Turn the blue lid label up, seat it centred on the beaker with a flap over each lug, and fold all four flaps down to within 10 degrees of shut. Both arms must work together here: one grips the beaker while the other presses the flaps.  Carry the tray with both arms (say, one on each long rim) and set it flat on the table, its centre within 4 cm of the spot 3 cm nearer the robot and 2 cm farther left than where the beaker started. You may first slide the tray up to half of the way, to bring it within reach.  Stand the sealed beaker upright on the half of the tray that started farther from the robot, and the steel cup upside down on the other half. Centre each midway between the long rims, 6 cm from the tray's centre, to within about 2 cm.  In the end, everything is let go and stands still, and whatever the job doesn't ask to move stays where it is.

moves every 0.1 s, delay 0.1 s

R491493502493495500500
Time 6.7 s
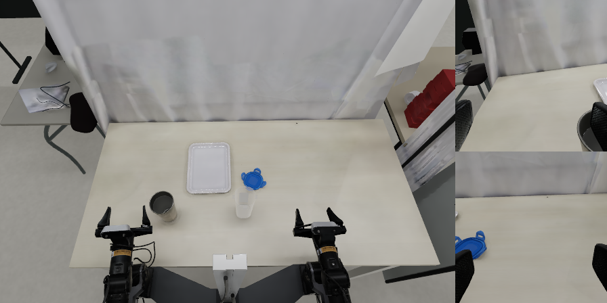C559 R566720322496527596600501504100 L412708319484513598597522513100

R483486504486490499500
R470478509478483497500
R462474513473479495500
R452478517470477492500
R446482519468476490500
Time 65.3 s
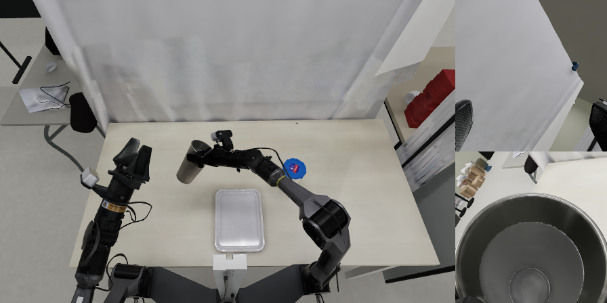C559 R468696363416542536555568549082 L444634333540458581553438442099

R537466493469518527490 L530581507484520491500
R534467489469516529490 L526580497483519489500
R532468487469515530490 L523580491483518488500
R527474488473512526490 L516569485485514488500
R522479489477509523490 L511558482487511489500
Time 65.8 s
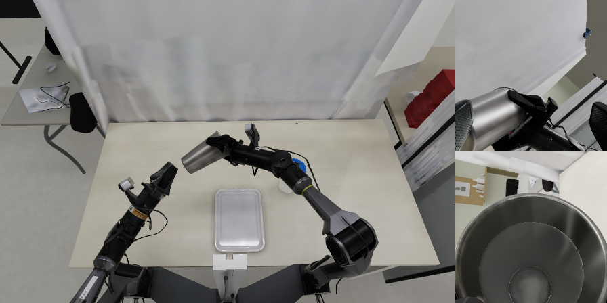C559 R483680360414526543530595502082 L455669335558472577528419449099

R513490493485505514490 L505533487493506493500
R506498497491502507490 L501514493497502496500
R501503499495500503490 L500504498
R500505500497500501490 L500503499
R500505500 L500504499
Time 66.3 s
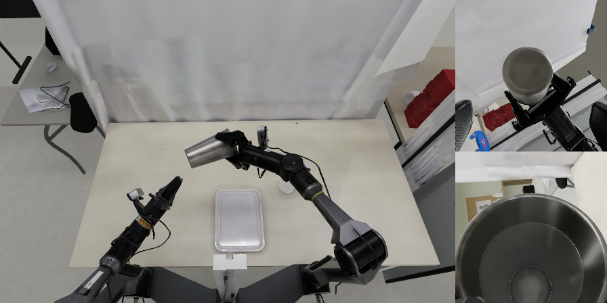C559 R488674358413520546515598486082 L457679332561473575517413454099

R500505500 L500504499
R500505500 L500504499
R500503500 L500503499
L500501500
hold
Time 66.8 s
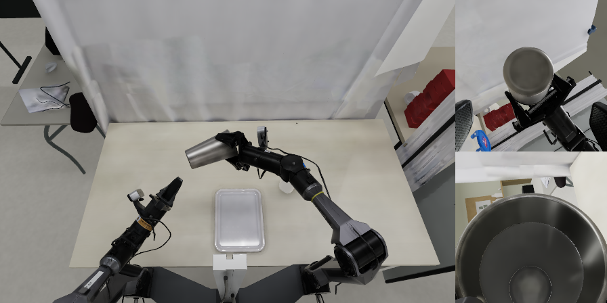C559 R488675358413520545515598485082 L457680331561473575518413455099

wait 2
L511495514500501500500
L522489528500502500500
L531482541
L535478546503501500500
L528483537
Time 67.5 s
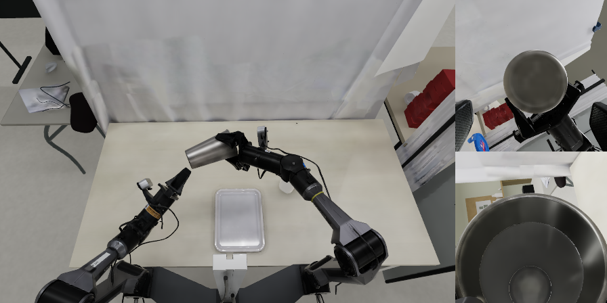C559 R488675358413520545515598485082 L465678341563475574517412456099

L520487526
L510494513
L505498507
L502499503
L501498503
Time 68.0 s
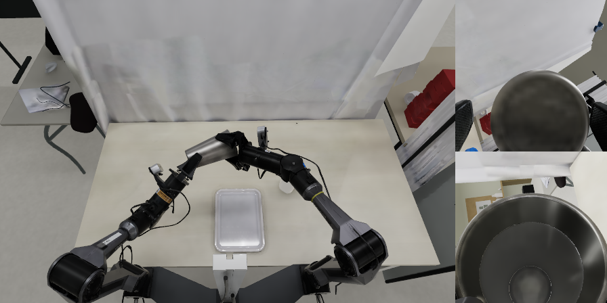C559 R488675358413520545515598485082 L471675349563474573516413454099

L501498503
L501498502
L500499502499500500460
L500500501499500500460
L500499500500500500466
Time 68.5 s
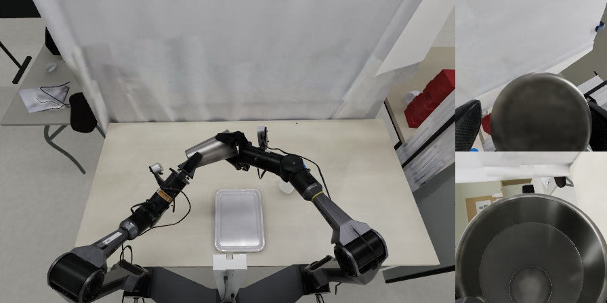C559 R488676358413521545515598484082 L471675350563474573517413455076

L499501500499500500483
L499500500500500500484
L499500500500500500484
R500499500500500501519
R500499500500500501519
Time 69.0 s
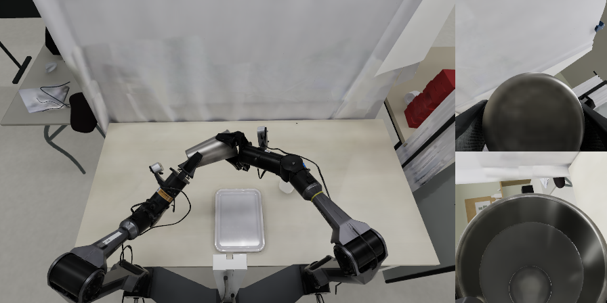C559 R488676358413521545515598484084 L471675350563474573517412455067

R500499499500499500512
L500498499
L500497498
L500497499
R516497493 L500497499
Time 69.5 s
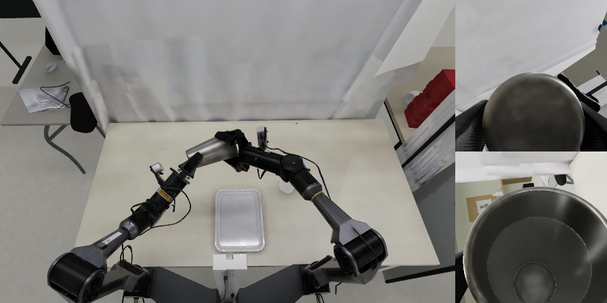C559 R488676358413520545514598483099 L472676350563476574518412456067

R531494484 L500497499
R541492477 L500498499
R543493474
R527498481
R512503489
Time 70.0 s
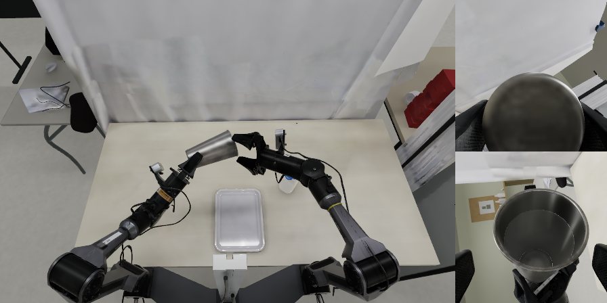C559 R503670351413519546514598485099 L472675350563474573517412455067

R503505496
R500506498
R500505499
R500505499
R500504500
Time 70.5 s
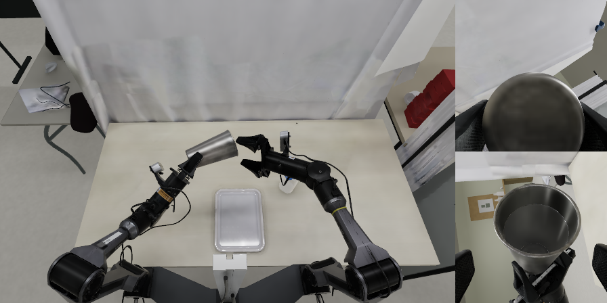C559 R503671350413520545514598484099 L472675350563474573517412455067

R500502500
hold
hold
R509506501503500492500 L493506492497497506490
R518513502506499484500 L485513484494495512490
R533524504507498473500 L483529479489494523490
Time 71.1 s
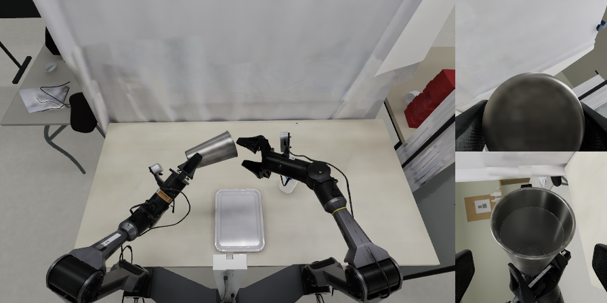C559 R505673350414523545519597485099 L470675348563477574520412456067

R543529505508497466500 L485542478485493530490
R551537506505497461500 L498553483484496536490
R554543507502498459500 L509557487483500539490
R557547509499498459500 L523555488485506540490
R559549511496498459500 L532547487488510540490
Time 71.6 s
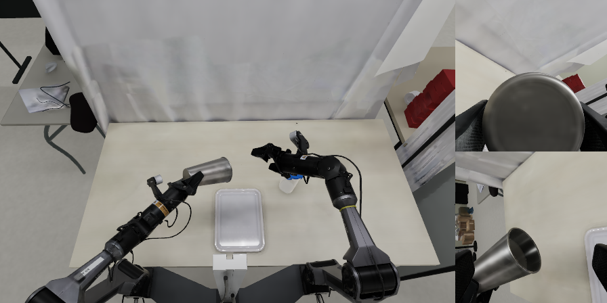C559 R523688352432559544563577495099 L469694341561521577558422475067

R559549514495497459500 L539544484490515539490
R557548514494496459500 L543544480491517539490
R553545516494494459500 L545543473493519538490
R550542518494492460500 L546542468495521537490
R539533518495491466500 L544542462497523536490
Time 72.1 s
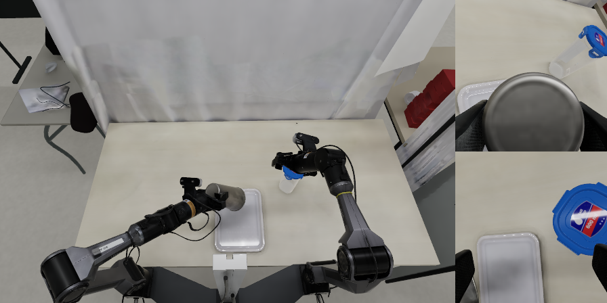C559 R547708357474589537596529497099 L488713332554563556584458466067

R531525517497491472500 L542542457498524536490
R517513512499494483500 L533541458499521531490
R507504509500497491500 L524540461499518527490
R501499507501499497500 L512534476500510517490
R499499506 L503529489500505509490
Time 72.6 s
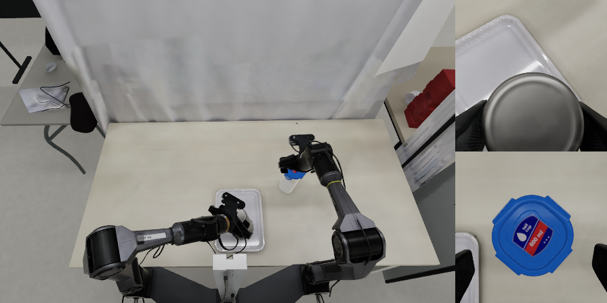C559 R556716361499595532600500506099 L505731316537585537579492440067

R499500505 L499521497501501504490
R499500505 L498516499
R499500504 L498509499
R499499503 L499504499
L498502498
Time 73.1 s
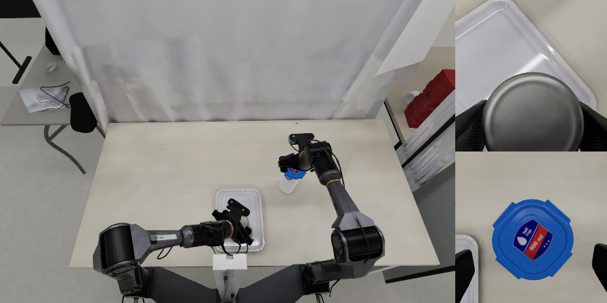C559 R556716362499595532600499506099 L505739315534586537577496437067

L498502498
L497502498
L497502498
L497502498499499501533
L497501499499499501533
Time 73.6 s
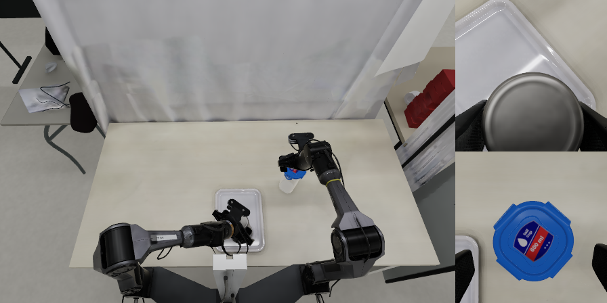C559 R556716362499595532600499506099 L505739315535586537577496437072

L491486493499499501523
L485471487499499501505
L475455497501495499500
L467447511502490497500
L462449534503484494500
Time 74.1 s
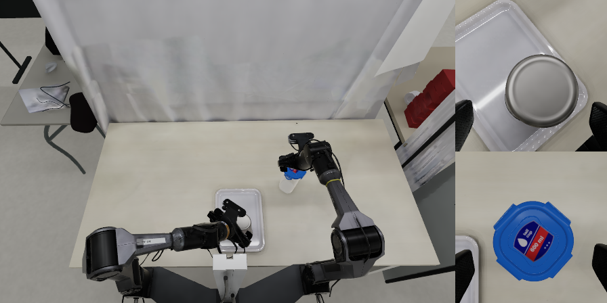C559 R556716362499595532600499506099 L501729312534586538579495439099

L459454550504479492500
L461463550504480492500
L465469542504483493500
L478479525503490495500
L489487512502496498500
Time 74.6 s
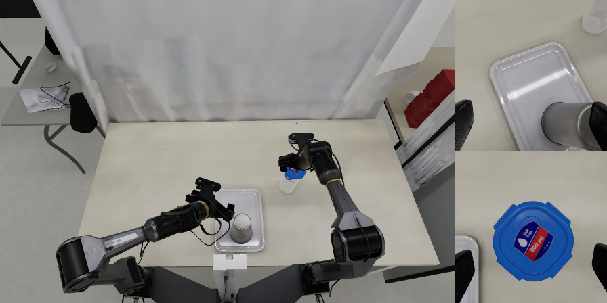C559 R556716362499595532600499506099 L486715329531580551591489461099

L496492505
L498494503
L499494502
L499494502
L499495502
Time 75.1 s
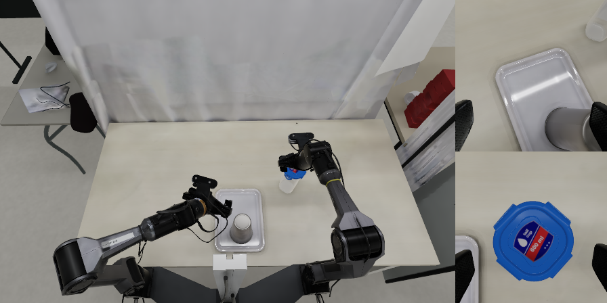C559 R556716362499595532600499506099 L484713330531580552592489462099

L499496502
L499498501
hold
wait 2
R501516505
R502531510500499500500
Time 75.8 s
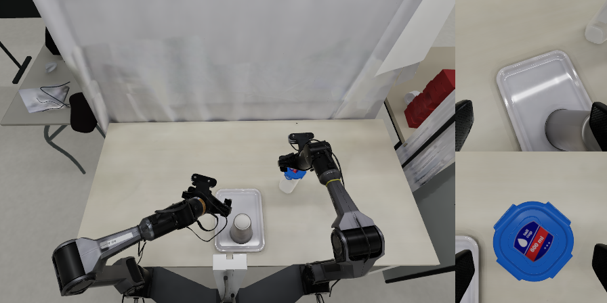C559 R556716362499595533600499506099 L484712331531579552592489462099

R502538508
R502537502
R502523499
R502511498
R503505498
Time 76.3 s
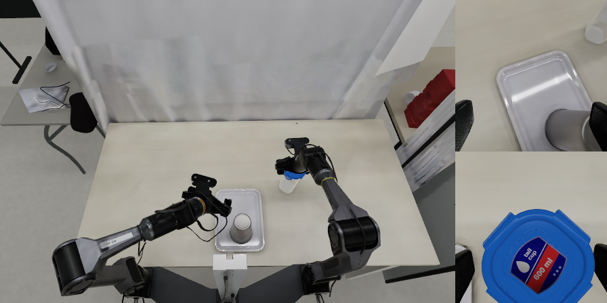C559 R555727365498594533600500507099 L484712331531579552592489462099

R503504497
R503504496
R503504496
R502503497499500500476
R501501498500500500476
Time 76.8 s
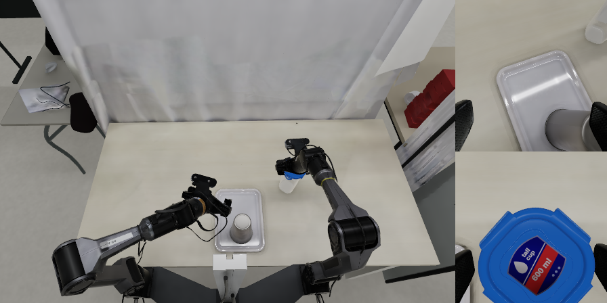C559 R556728365498595533600499507093 L484712331531579552592489462099

R500500499500500500488
R500500499500500500489
R500500499500500500489
R500490499
R500479499
R500471499
R500465501
R499472502
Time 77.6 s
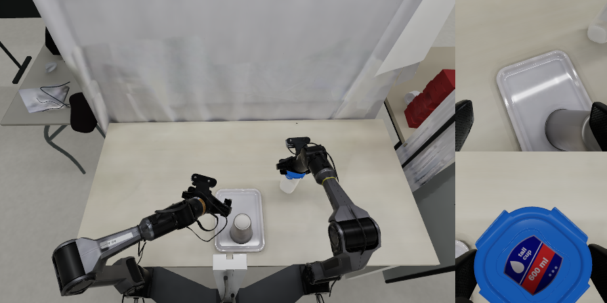C559 R556725364499595531600499507088 L484712331531579552592489462099

R499481501
R499489501
R499491502
R499490502
R499490502
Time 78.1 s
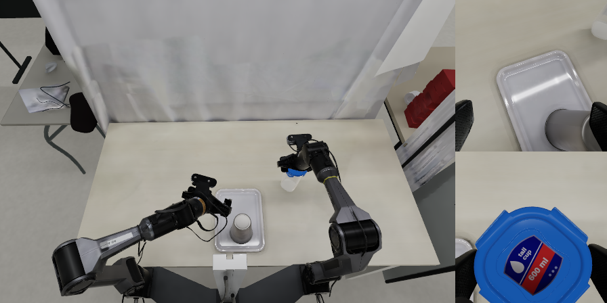C559 R556721364499595531600499507088 L484712331531579552592489462099

R499492502
R499495501
R499498501
hold
hold
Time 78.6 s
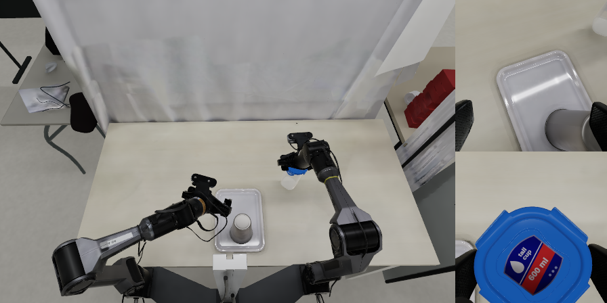C559 R556719365499595532600499507088 L484712331531579552592489462099

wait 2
R483500498500494500490 L497503485499503502500
R466501496500488500490 L494506470498507504500
R444501492501481500490 L489510459498509506500
R431501488501476500490 L487514456497511507500
R425502481501474501490 L490511471498507505500
R424502477501474501490 L494507486499504503500
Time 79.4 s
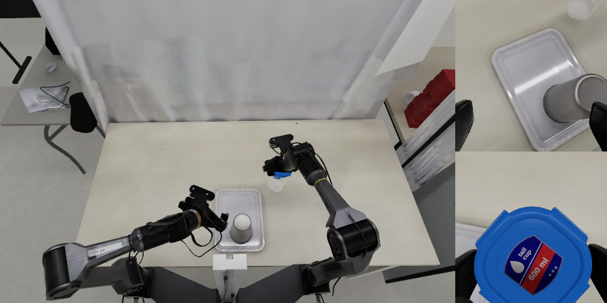C559 R539718361492595532596499528088 L482713319533582548588492454099

R426503472501474501490 L497505494
R428503468502474500490 L498504497
R436508468502476500490 L499504497
R445513469501478500490 L499504497
R466523481501486500490 L499504497
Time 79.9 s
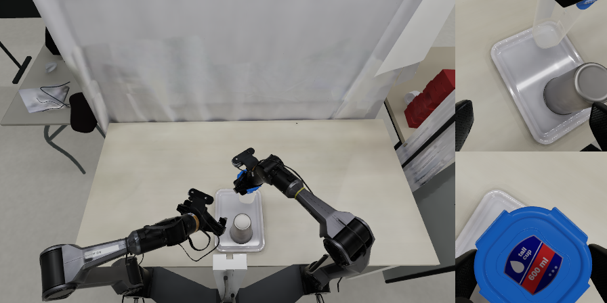C559 R510718347479594528580499561088 L481714317533582547588492452099

R484531491500493500490 L499503498
R495530497
R498525500
R498516500
R499511500
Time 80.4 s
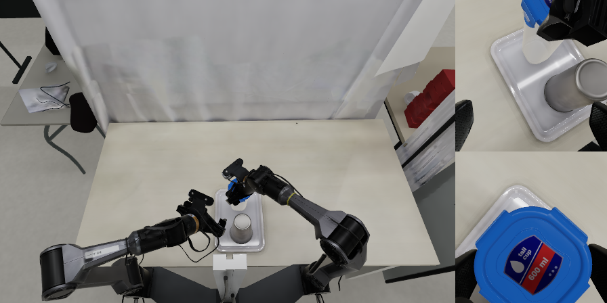C559 R504726342477593527574499567088 L480715316532583546587493452099

R499508500
R500507500
R500507500
R500507500
R500506500499500499514
R500503500499500499513
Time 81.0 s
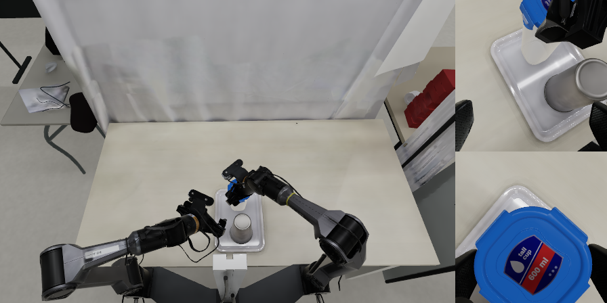C559 R503727343476593527574499568089 L480715316532583546587493452099

R502486497499500499509
R504468495
R507455492
R511448488
R509464490
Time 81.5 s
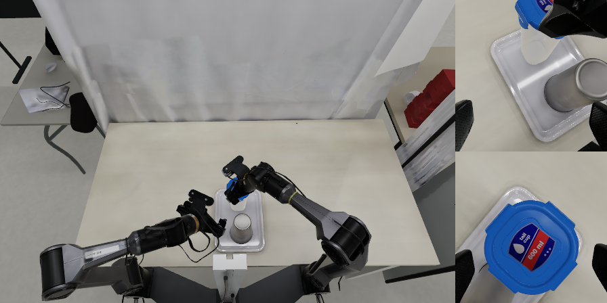C559 R504719342477594527574499567099 L480715316532583546587493452099

R506481493
R503493496
R501495497
R501495497
R501495497
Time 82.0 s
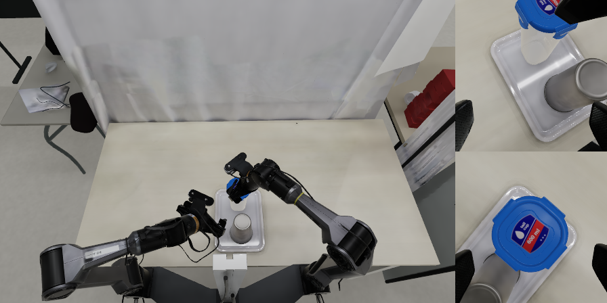C559 R506713340478594526574499567099 L480715316532583546587493452099

R501495498
R500496499
R500498499
hold
hold
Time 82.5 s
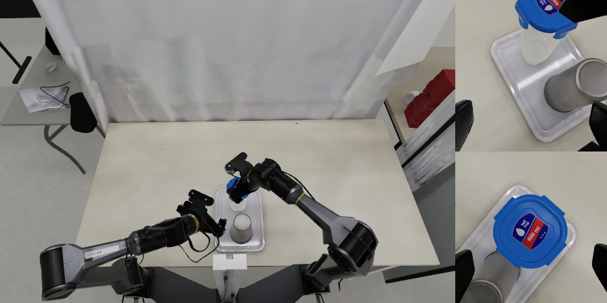C559 R506712340477594526574499567099 L480715316532583546587493452099

hold
hold
hold
hold
hold
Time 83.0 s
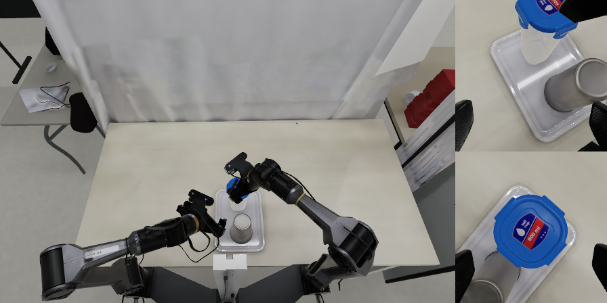C559 R506712340477594526574499567099 L480715316532583546587493452099

hold
hold
hold
hold
hold
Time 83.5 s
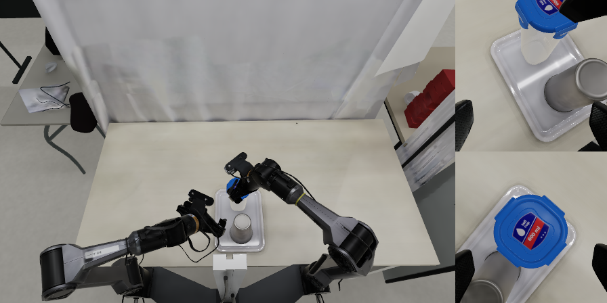C559 R506712340477594526574499567099 L480715316532583546587493452099

hold
hold
hold
hold
hold
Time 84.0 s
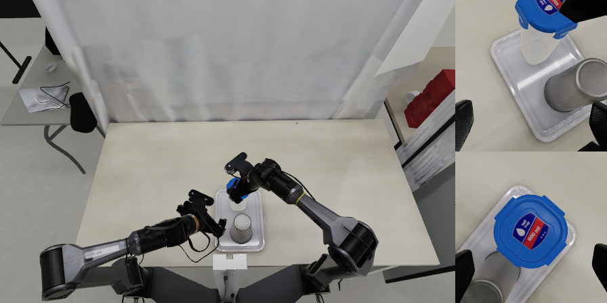C559 R506712340477594526574499567099 L480715316532583546587493452099

done
